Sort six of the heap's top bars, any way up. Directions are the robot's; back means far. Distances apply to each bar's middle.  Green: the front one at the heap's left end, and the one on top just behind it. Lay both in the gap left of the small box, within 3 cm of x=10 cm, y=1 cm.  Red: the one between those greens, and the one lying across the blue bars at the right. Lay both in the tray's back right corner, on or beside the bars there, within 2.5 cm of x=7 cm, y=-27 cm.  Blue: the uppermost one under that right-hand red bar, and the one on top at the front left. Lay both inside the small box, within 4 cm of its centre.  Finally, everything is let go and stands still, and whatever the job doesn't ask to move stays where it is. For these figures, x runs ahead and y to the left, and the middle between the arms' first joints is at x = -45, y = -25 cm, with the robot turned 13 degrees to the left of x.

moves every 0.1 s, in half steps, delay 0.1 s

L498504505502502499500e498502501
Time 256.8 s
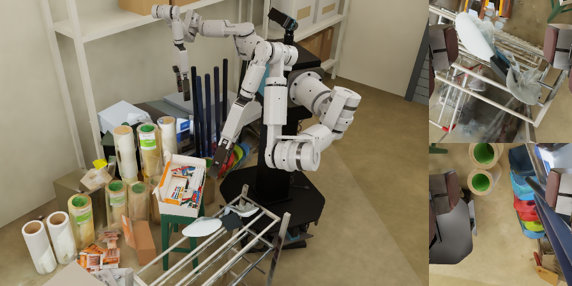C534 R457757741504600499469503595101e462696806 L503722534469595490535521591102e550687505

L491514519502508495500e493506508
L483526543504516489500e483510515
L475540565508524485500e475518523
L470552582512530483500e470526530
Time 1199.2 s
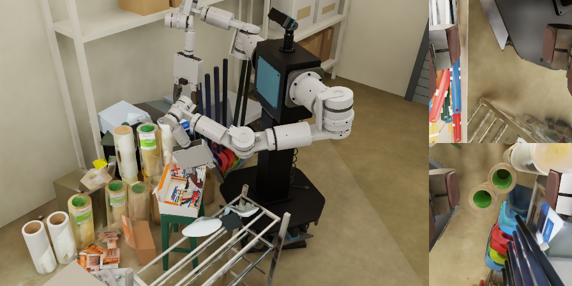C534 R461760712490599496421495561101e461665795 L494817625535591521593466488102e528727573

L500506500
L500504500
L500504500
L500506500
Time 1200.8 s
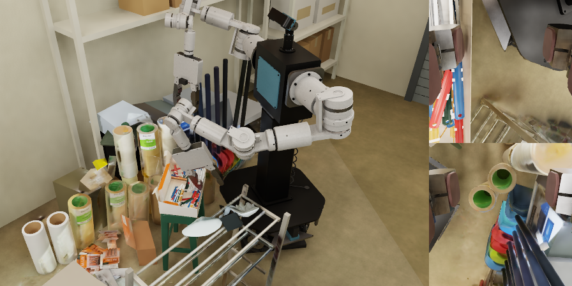C534 R461760712490599496421495561101e461665795 L493820625535591521594467488100e528728573

L500500500
L500500500
L500498500
L500496500
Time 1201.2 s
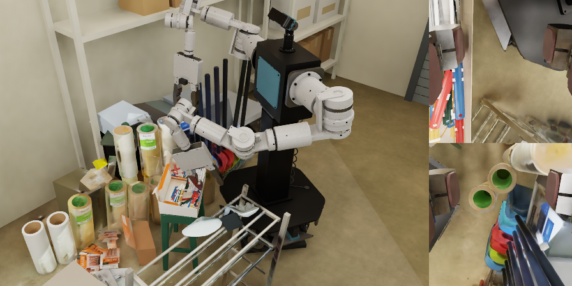C534 R461760712490599496421495561101e461665795 L493820625535591521594467488100e528728574

L500496500
L500496500
L500496500
L502496499
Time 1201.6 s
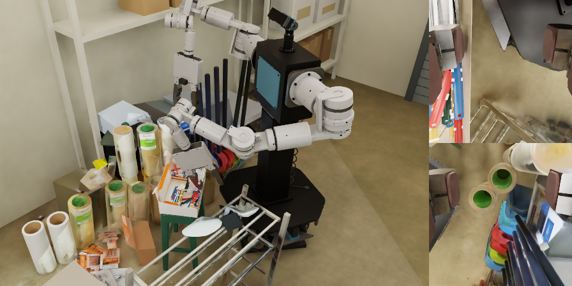C534 R461760712490599496421495561101e461665795 L494819625535591521594466489101e528728574

hold
hold
hold
hold
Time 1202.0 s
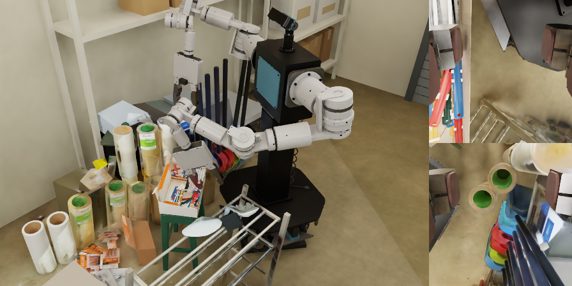C534 R461760712490599496421495561101e461665795 L494819626535591521594467488100e528728574

hold
hold
hold
hold
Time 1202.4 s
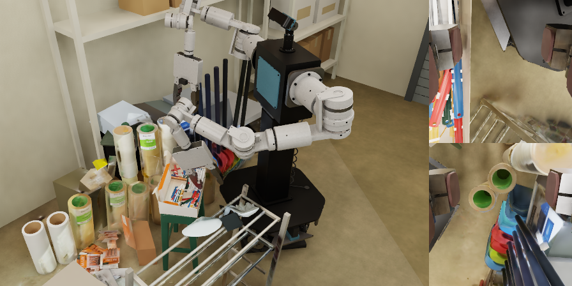C534 R461760712490599496421495561101e461665795 L494819626535591521594467488101e528728574

hold
hold
hold
hold
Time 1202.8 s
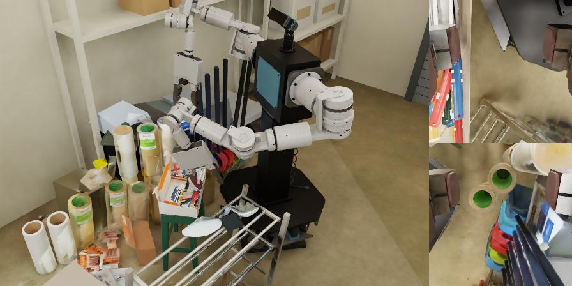C534 R461760712490599496421495561101e461665795 L494819626535591521594467488101e528728574

hold
hold
hold
hold
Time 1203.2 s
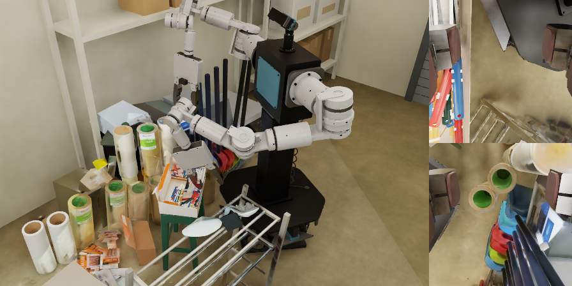C534 R461760712490599496421495561101e461665795 L494819626535591521594467489100e528728574

hold
hold
hold
hold
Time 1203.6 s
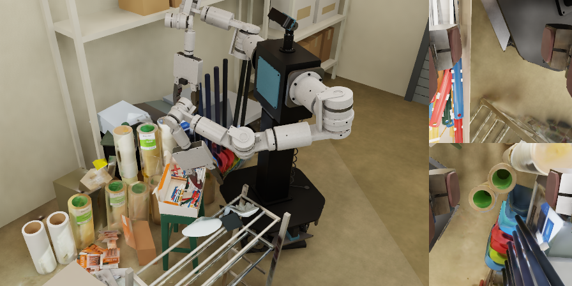C534 R461760712490599496421495561101e461665795 L494819626535591521594467489100e528728574

hold
hold
hold
hold
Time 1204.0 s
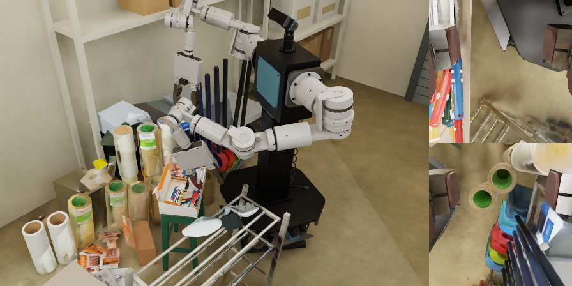C534 R461760712490599496421495561101e461665795 L494819626535591521594467489102e528728574

hold
hold
hold
hold
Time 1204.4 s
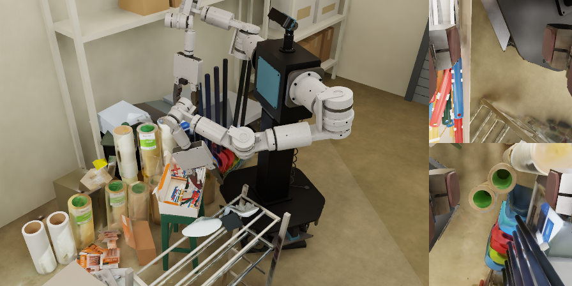C534 R461760712490599496421495561101e461665795 L494819626535591521594467489100e528728574

hold
hold
hold
L500502500
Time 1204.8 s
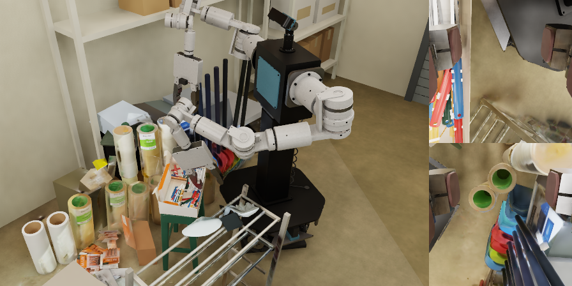C534 R461760712490599496421495561101e461665795 L494819626535591521594467489100e528728574

hold
L496500500
L492500502
L490500502
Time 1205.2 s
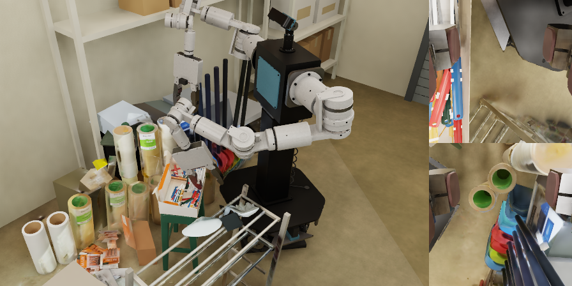C534 R461760712490599496421495561101e461665795 L493819625535591521593466489101e528728574

L490500502
L493502503
L495502503
L494500501
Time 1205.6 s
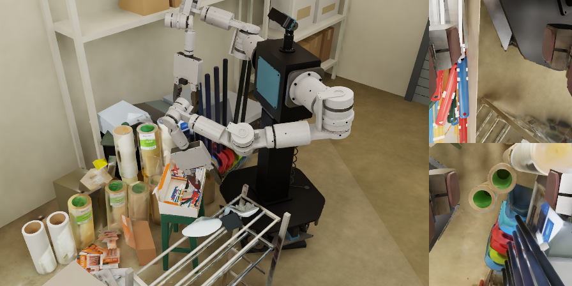C534 R461760712490599496421495561101e461665795 L492819626535591521593466489100e527725576

L494500501
L496500500
L498500501
L496502502
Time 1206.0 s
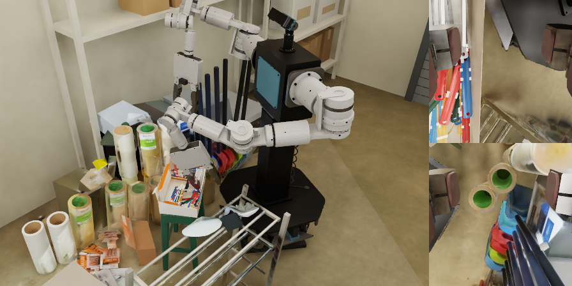C534 R461760712490599496421495561101e461665795 L491819626535591521593466489101e527724577

L496502502
L496502502
L495502503
L494500501
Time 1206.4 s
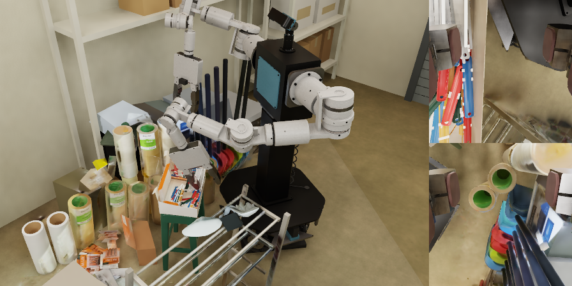C534 R461760712490599496421495561101e461665795 L490819626535591521593466489100e527723579

hold
L498500501
L496502502e502500514
L494502501e502498519
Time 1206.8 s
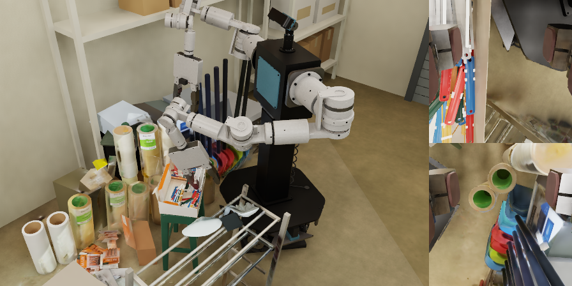C534 R461760712490599496421495561101e461665795 L489819626535591521593466489100e526722580

L497500504
hold
hold
hold
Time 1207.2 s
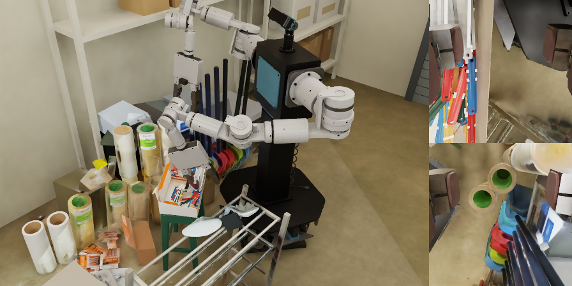C534 R461760712490599496421495561101e461665795 L489819626536591521593466489100e526721582

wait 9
L500492500
L500484500
L508474516494502501500
L517466532485504501500
L512478525489504501500
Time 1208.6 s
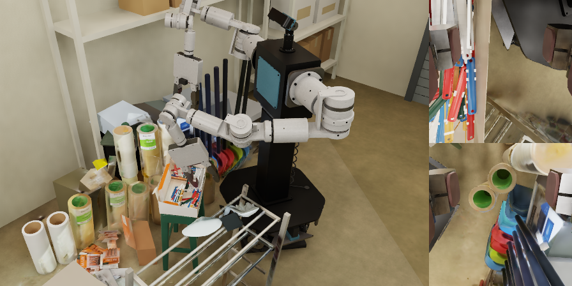C534 R461760712490599496421495561101e461665795 L489816629535592518594466490102e526720583

L502494504
L497502495e504508505
L499500498e504510505
hold
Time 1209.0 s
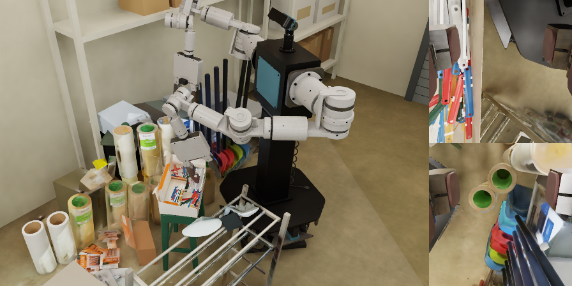C534 R461760712490599496421495561101e461665795 L490814631535593514594467489100e525718586

hold
Le504508505
Le505510506
Le505510506
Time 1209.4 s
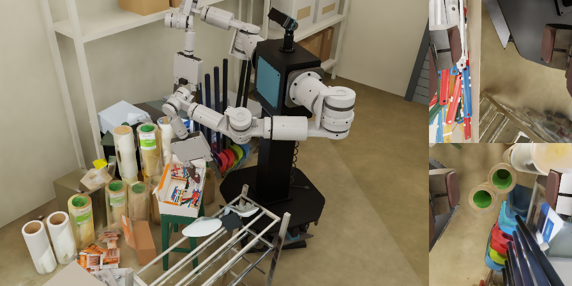C534 R461760712490599496421495561101e461665795 L491813631535593514593466489100e525717585

Le504510505
Le504510505
Le505510506
Le505510506
